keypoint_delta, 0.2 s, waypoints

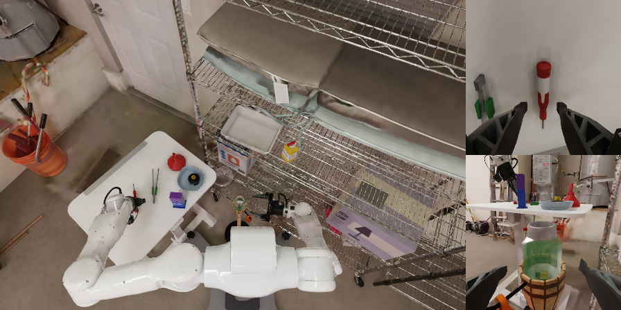R 94 1359 457, -97 12 20, 20 0 98, 87. L -499 1256 438, -14 91 40, -96 -2 -28, 40. Camera 1297, -1 87 49, 100 1 0

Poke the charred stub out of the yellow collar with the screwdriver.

R500500500499500496501500504 L498518506505500501496500498
